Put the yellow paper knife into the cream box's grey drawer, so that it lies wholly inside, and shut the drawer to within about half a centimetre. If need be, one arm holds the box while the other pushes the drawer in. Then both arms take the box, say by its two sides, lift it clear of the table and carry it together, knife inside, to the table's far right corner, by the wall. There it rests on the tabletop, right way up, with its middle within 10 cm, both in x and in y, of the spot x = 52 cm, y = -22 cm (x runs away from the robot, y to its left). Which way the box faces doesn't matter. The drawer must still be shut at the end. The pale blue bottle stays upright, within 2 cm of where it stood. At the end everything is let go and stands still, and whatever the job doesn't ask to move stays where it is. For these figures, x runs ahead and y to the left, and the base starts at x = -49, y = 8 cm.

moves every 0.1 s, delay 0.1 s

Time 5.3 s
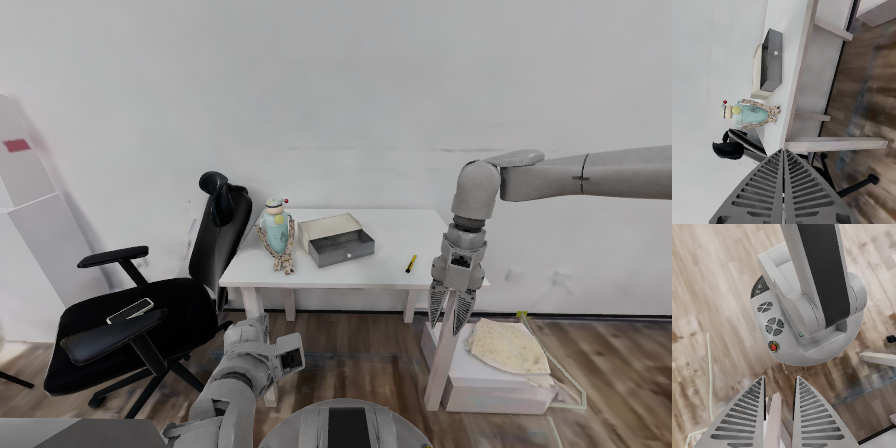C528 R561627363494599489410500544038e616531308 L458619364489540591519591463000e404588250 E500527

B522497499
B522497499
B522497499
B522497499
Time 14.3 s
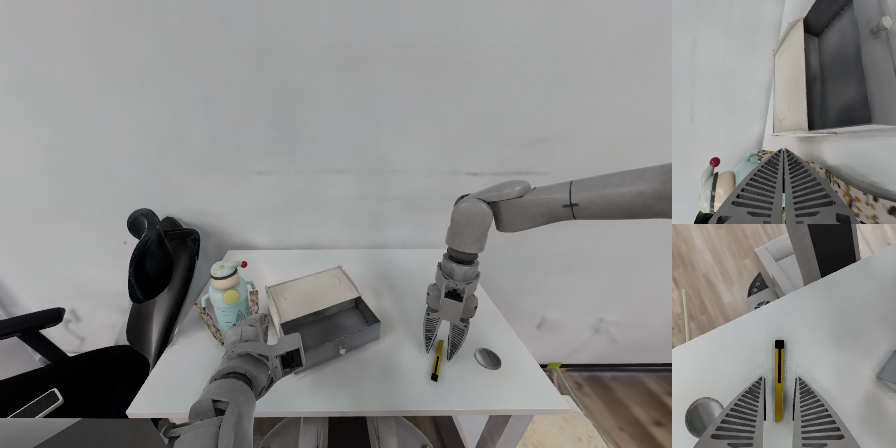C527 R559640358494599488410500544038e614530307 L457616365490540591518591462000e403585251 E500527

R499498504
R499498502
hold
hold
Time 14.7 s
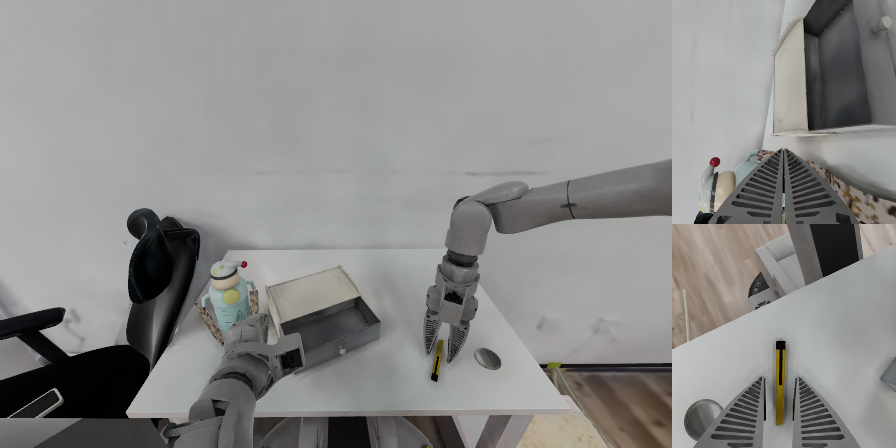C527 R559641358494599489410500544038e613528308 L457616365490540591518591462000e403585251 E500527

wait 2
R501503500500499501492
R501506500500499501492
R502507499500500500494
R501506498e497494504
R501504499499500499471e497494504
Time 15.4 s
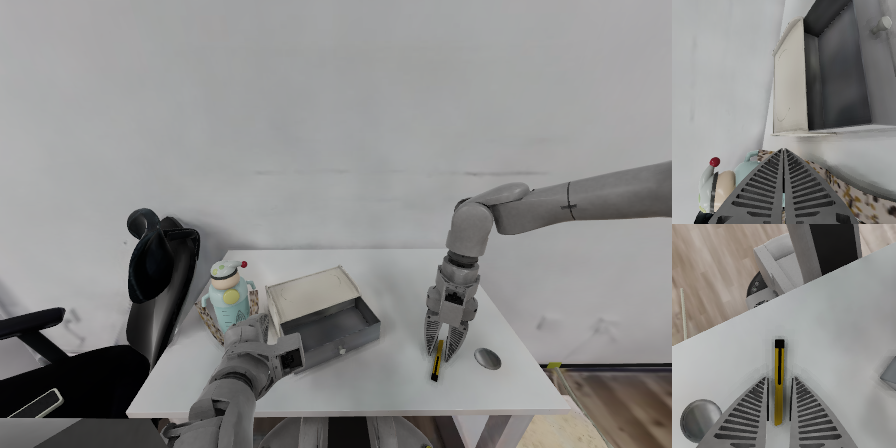C527 R559642358493599488410499544029e613529308 L457616365490540591518591462000e403585251 E500527

R499497504501499500472
R499498502500499500490
R499499501500499500490
R499499501500500500490
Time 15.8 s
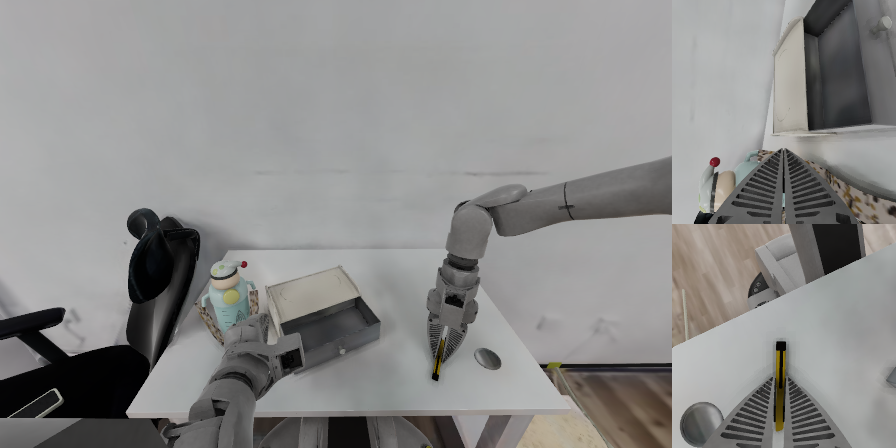C527 R559643358494599488410500544010e613527309 L457616365490540591518591462000e403585251 E500527

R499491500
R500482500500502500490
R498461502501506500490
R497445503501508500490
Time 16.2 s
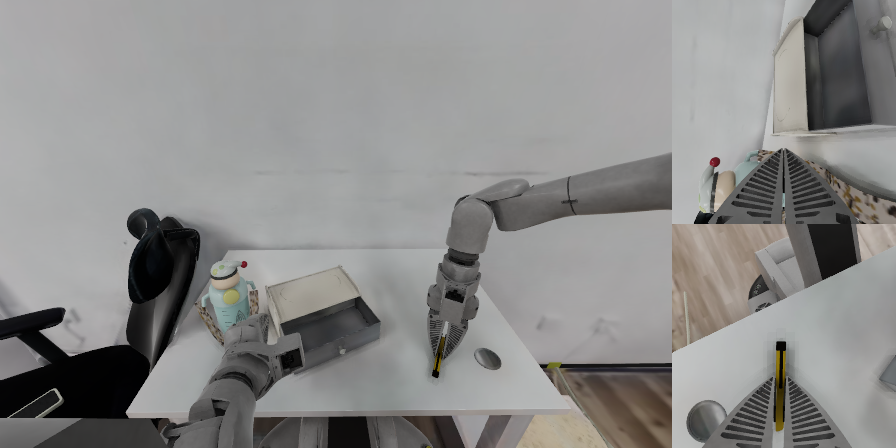C527 R559638357494599488411500546010e613525308 L457616365490540591518591462000e403585251 E500527

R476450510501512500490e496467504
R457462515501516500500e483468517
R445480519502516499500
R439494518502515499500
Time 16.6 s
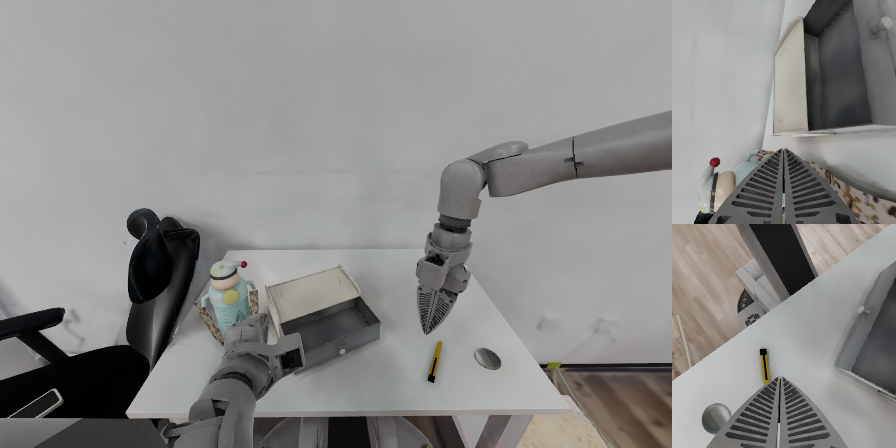C527 R547621361491599489422500562000e612515310 L457616365490540591518591462000e403585251 E500527

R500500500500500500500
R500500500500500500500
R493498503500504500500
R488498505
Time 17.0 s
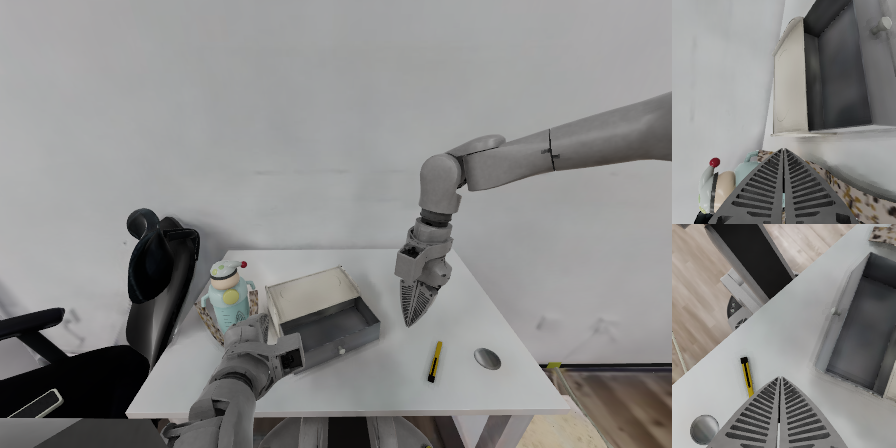C527 R539619363490599491427499568000e607514314 L457616365490540591518591462000e403585251 E500527

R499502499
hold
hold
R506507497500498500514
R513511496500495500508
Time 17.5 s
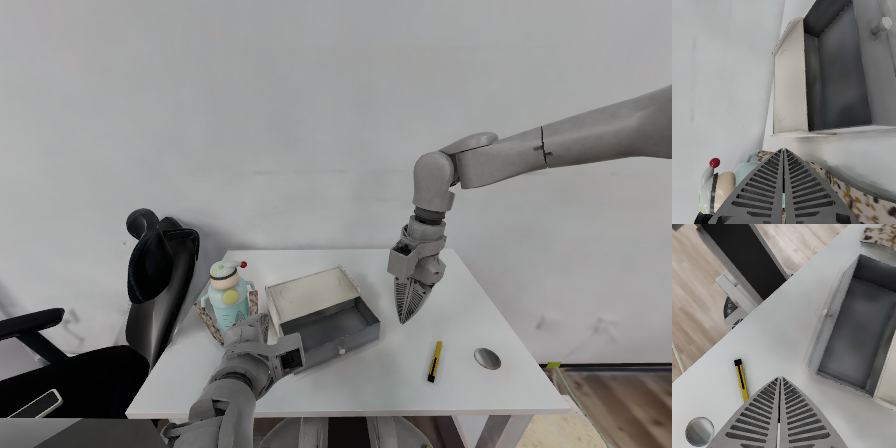C527 R537619364490599492427499568001e606513315 L457616365490540591518591462000e403585251 E500527

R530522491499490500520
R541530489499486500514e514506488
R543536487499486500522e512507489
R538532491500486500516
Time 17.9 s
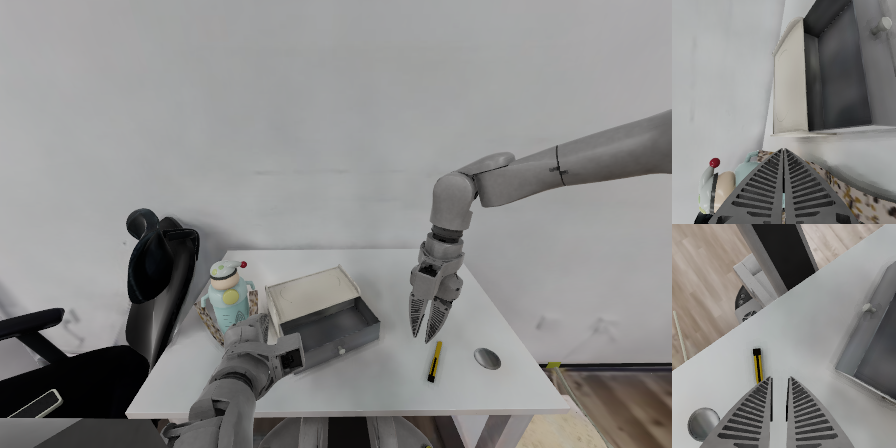C527 R550629360492599489417500556023e610516312 L457616365490540591518591462000e403585251 E500527

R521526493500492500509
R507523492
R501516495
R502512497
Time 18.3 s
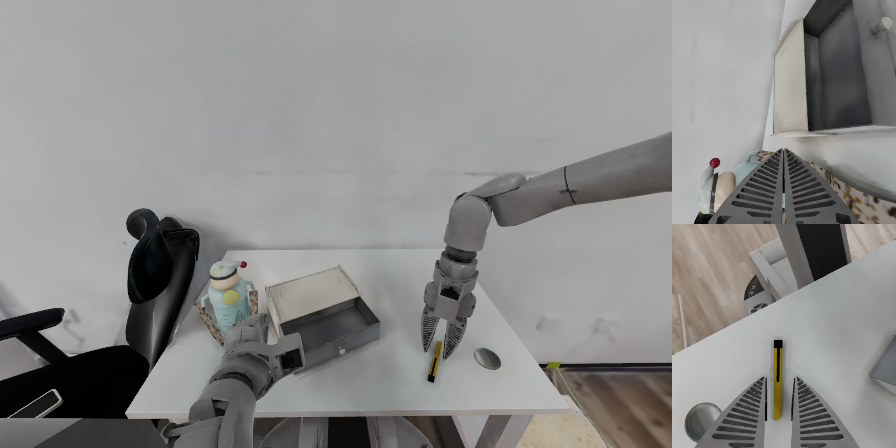C527 R556639358493599489412499548034e612519310 L457616365490540591518591462000e403585251 E500527

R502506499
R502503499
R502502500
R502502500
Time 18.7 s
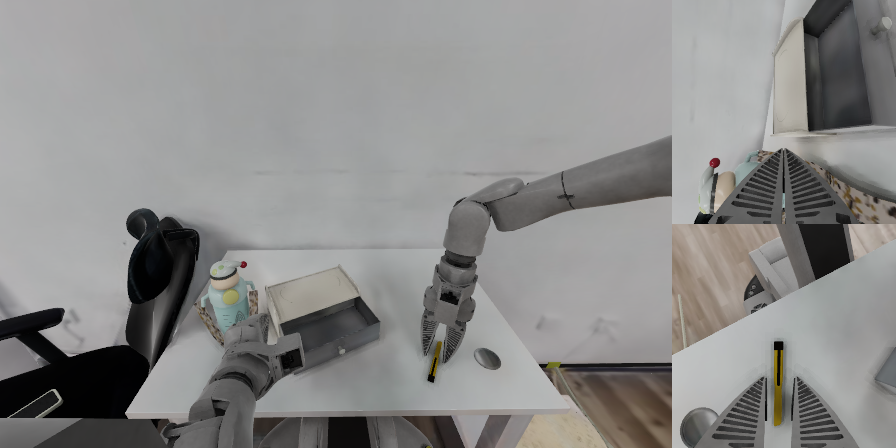C527 R556641358493599489412499548034e612520310 L457616365490540591518591462000e403585251 E500527

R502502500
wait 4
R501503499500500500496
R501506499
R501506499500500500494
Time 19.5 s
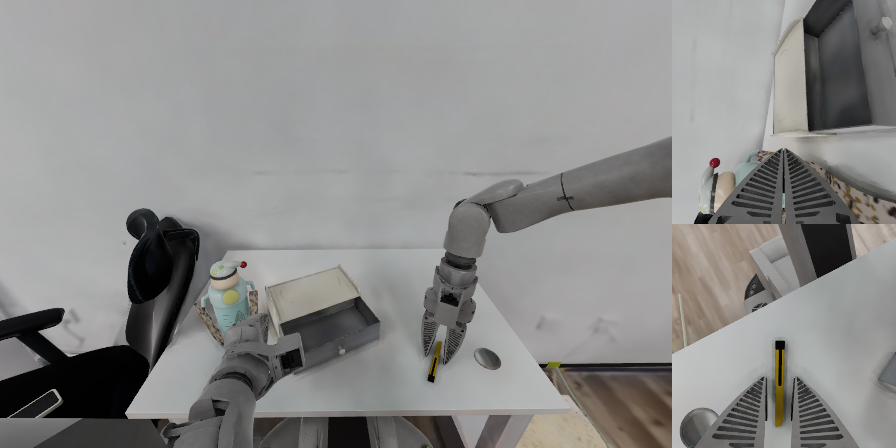C527 R557642358493599489412499548032e612521310 L457616365490540591518591462000e403585251 E500527

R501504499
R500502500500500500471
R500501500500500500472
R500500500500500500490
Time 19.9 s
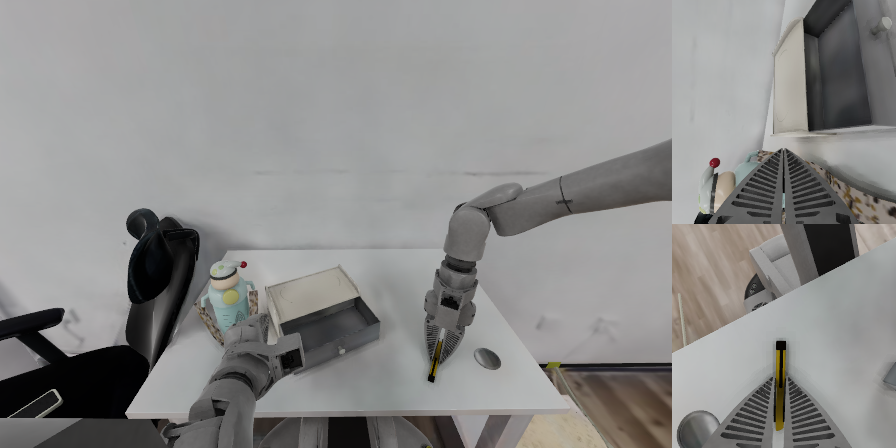C527 R557643357493599489412499548010e612521310 L457616365490540591518591462000e403585251 E500527

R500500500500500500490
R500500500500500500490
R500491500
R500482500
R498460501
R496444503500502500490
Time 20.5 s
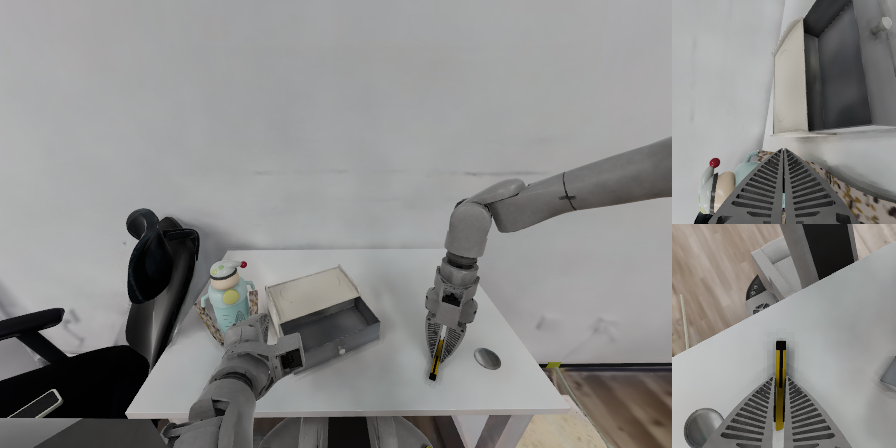C527 R558639356494599488412500548010e612519310 L457616365490540591518591462000e403585251 E500527

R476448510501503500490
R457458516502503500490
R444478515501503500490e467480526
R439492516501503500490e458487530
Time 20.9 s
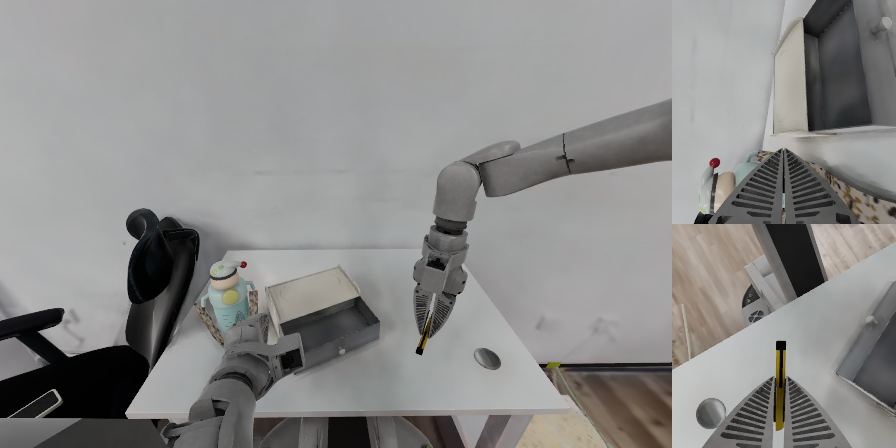C527 R546622359493599488414500552010e608512313 L457616365490540591518591462000e403585251 E500527

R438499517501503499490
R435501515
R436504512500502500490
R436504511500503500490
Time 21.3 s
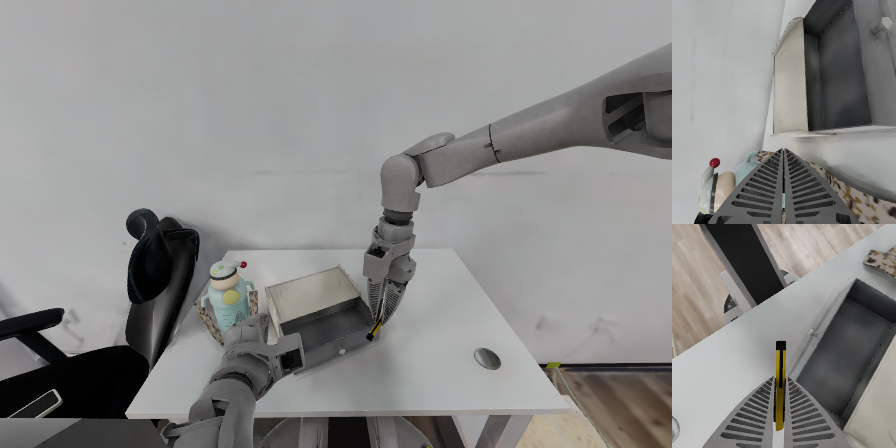C527 R521621367492599490417499555010e590511324 L457616365490540591518591462000e403585251 E500527

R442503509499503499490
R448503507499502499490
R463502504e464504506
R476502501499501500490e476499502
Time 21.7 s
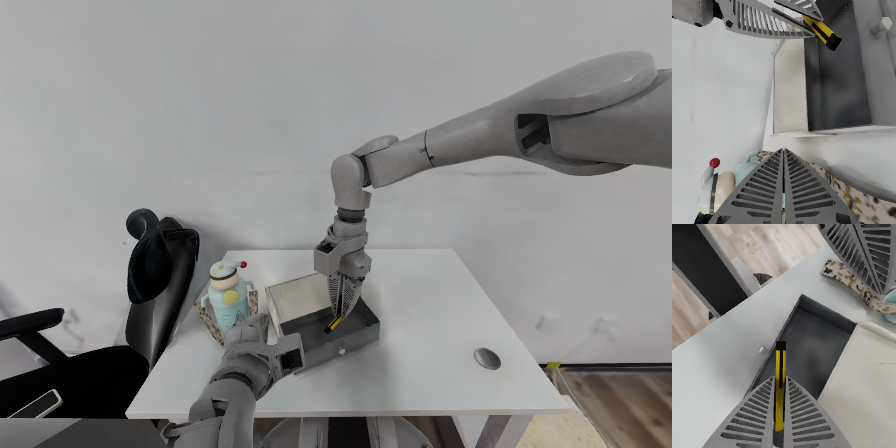C527 R500622371492599490419500559010e572516329 L457616365490540591518591462000e403585251 E500527

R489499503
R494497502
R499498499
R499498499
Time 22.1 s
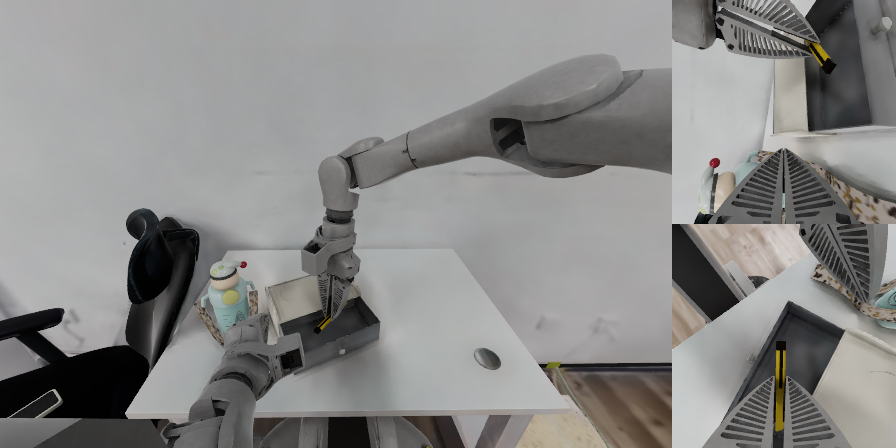C527 R495623372492599489420500559010e566516330 L457616365490540591518591462000e403585251 E500527

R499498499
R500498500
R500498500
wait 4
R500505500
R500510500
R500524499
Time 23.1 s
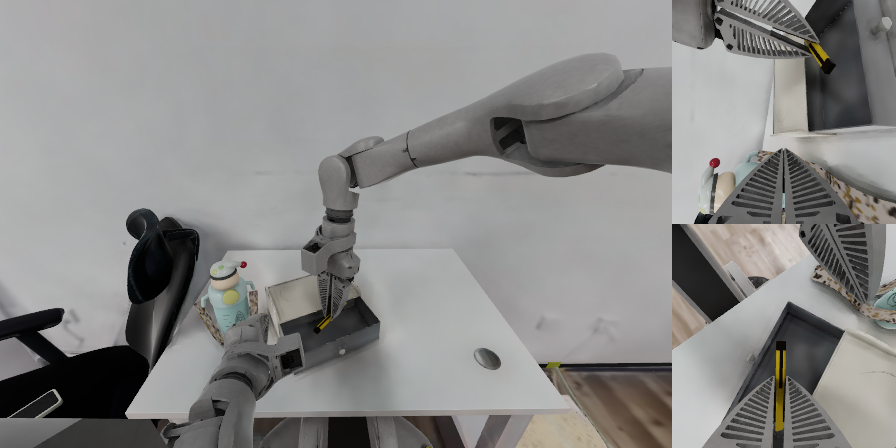C527 R495623372492599489420500559010e566517330 L457616365490540591518591462000e403585251 E500527

R499535499
R499537498e495516500
R499534497e495515500
R497523497501499501490
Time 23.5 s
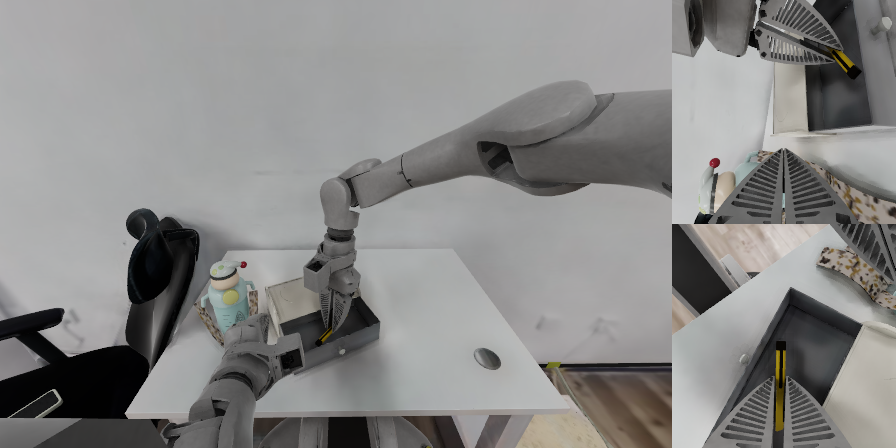C527 R496635372492599490420500560010e565522330 L457616365490540591518591462000e403585251 E500527

R498516498
R500509499500500500514
R500505500500500500511
R500503499500500500509
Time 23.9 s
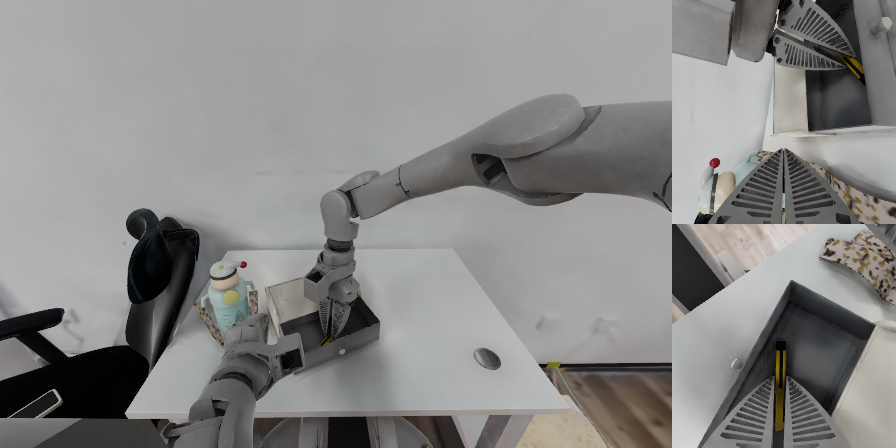C527 R495639372492599490419499559015e564525330 L457616365490540591518591462000e403585251 E500527

R500502499
R500502499
R500502500
hold
hold
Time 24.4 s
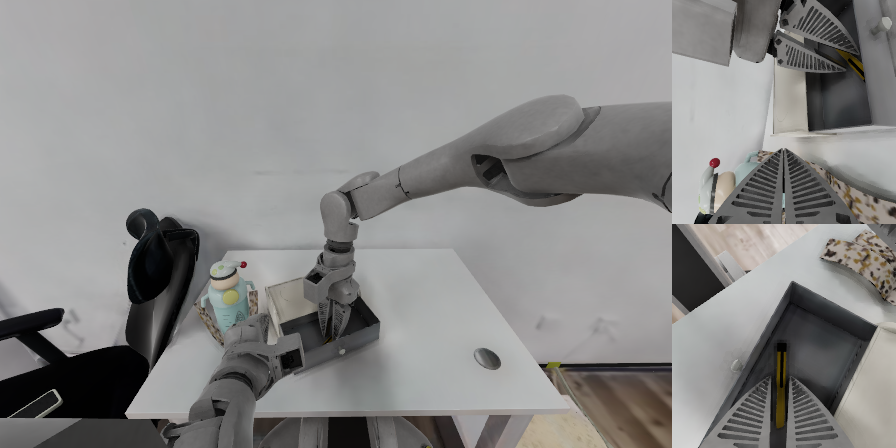C527 R495640371492599490419499559019e564524330 L457616365490540591518591462000e403585251 E500527

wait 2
R500487500
R500475500
R502454499501503503500
R504442496502507506500
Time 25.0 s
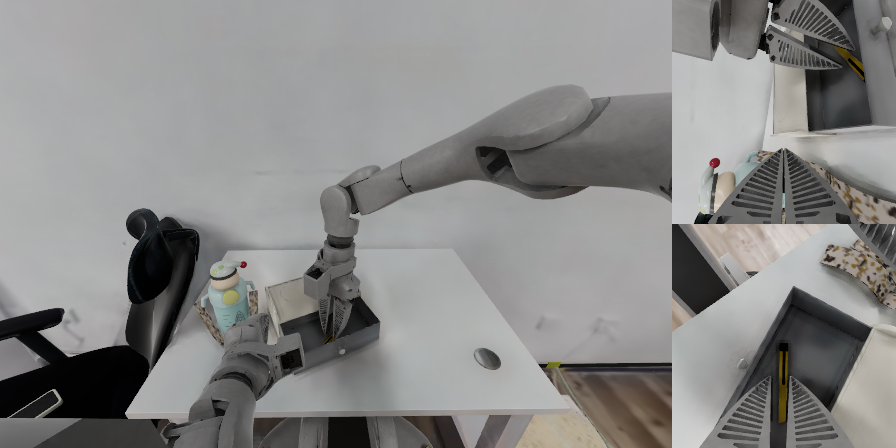C527 R496635370491599490420499560019e567521329 L457616365490540591518591462000e403585251 E500527

R511454492504515512495
R517472487505521517495
R525487483504524518492
R524491483504524518495
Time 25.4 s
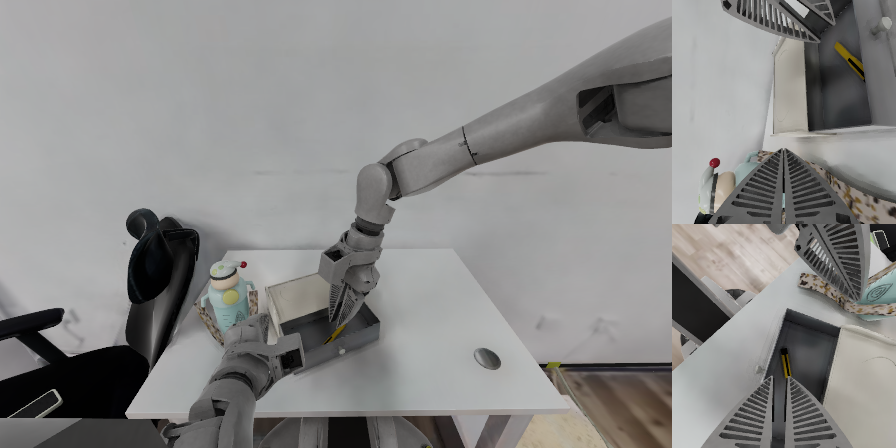C527 R500622365472596498436483575013e589508323 L457616365490540591518591462000e403585251 E500527

R522494481504524518495
R521494481504524519500
R519499483504523519500e559534436
R516503486505523519500e548542431
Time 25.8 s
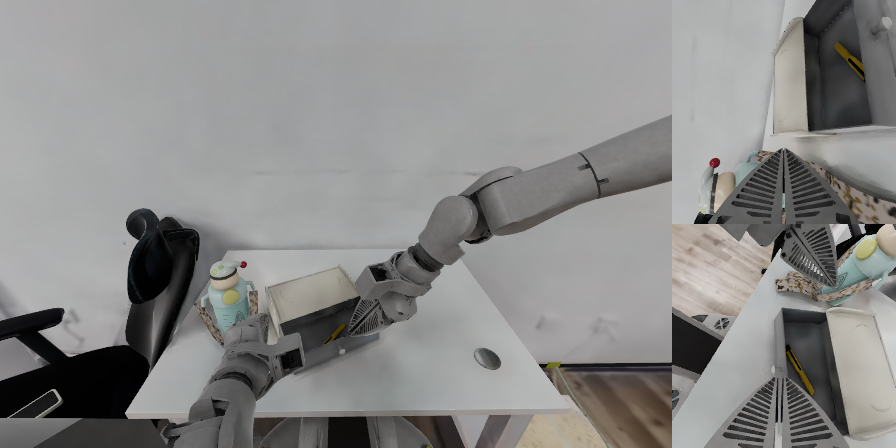C527 R509621358451586517471465589005e616512304 L457616365490540591518591462000e403585251 E500527

R511524489503523518495
R505537494503521517495
R498540501501515512500
R493537507499510509500
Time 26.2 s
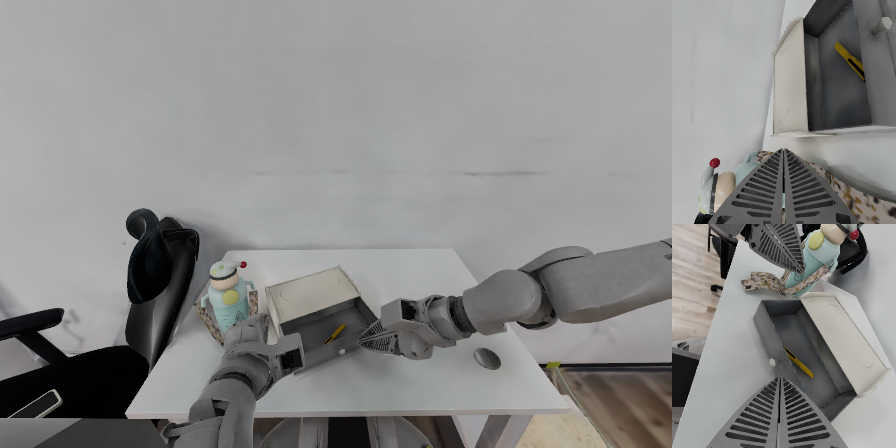C527 R513630357441570539507456590000e627527287 L457616365490540591518591462000e403585251 E500527

R487520517499504505500
R485509519
R483500525
R484500524
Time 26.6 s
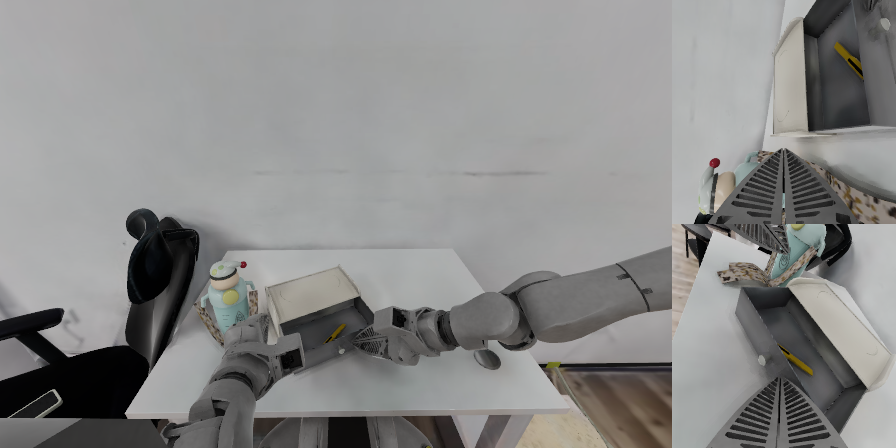C527 R509637365440567543516457589000e623533293 L457616365490540591518591462000e403585251 E500527

R484500524
R484500525
R484500525
R484499525
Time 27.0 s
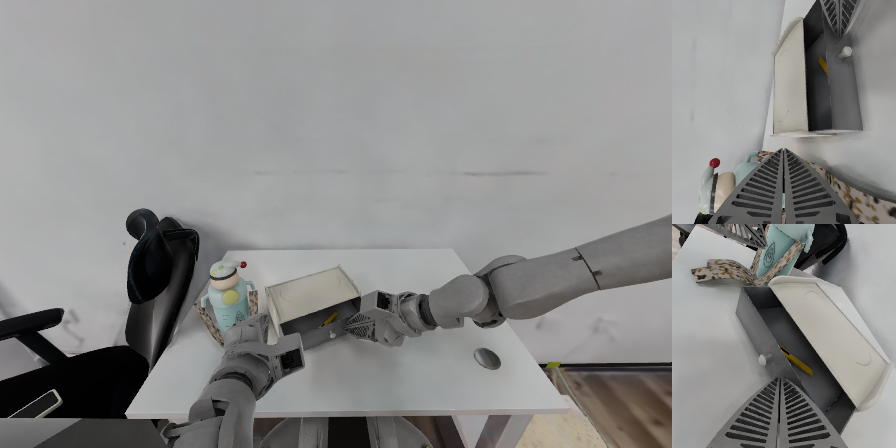C527 R504637376440567543516457589000e618534302 L457616365490540591518591462000e403585251 E500527

R485499522e486510513
R486499520e488510511
R492503512
R494501507
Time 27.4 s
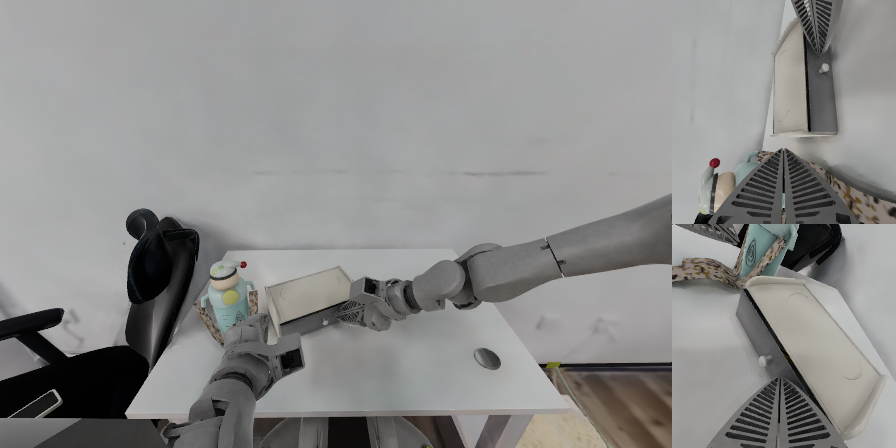C527 R499637385440567543516457589000e613537307 L457616365490540591518591462000e403585251 E500527

R495499503
R496498500
R496497499
R496497500
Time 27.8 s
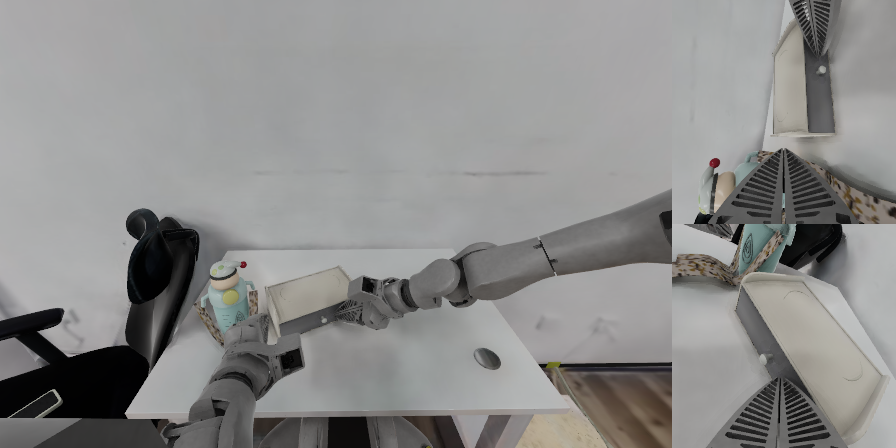C527 R499638386440568543515457589000e611537308 L457616365490540591518591462000e403585251 E500527

R496497500
R497497500
R498498500
R498498500
hold
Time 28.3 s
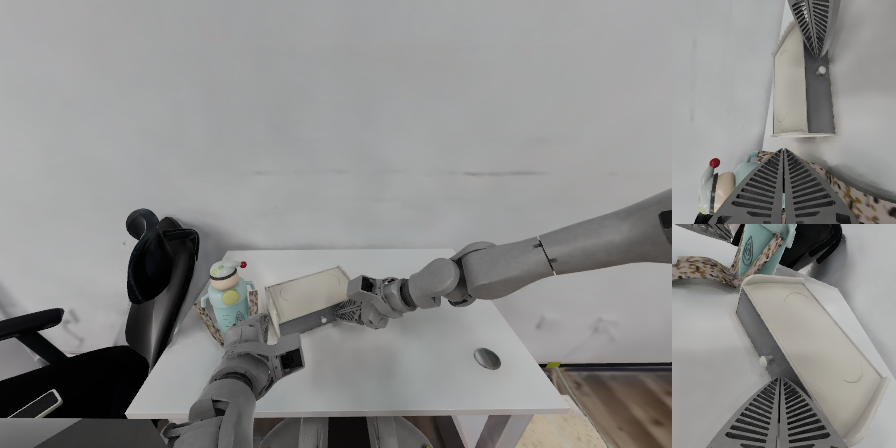C527 R498637386439567542515458589000e612537308 L457616365490540591518591462000e403585251 E500527

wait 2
R511498496 L500503501
R522496492501500500500 L499507501
R540493501502499501500 L497514502e504503482
R551488511502499502500 L497518502e507505475
R557487522503500502500 L500522500498500499500
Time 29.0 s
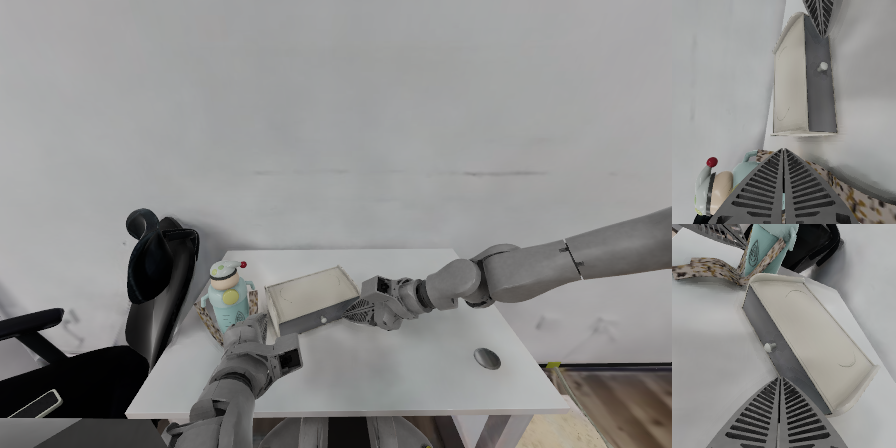C527 R507635385437566542514457589000e617536302 L455619367490539592518591464000e403585248 E500527

R556487526503500503500e515504475 L500518503
R540489536502500503500e503509493 L498511508e510507487
R525494543502500502500 L499509509e512508486
R496500543 L502512506
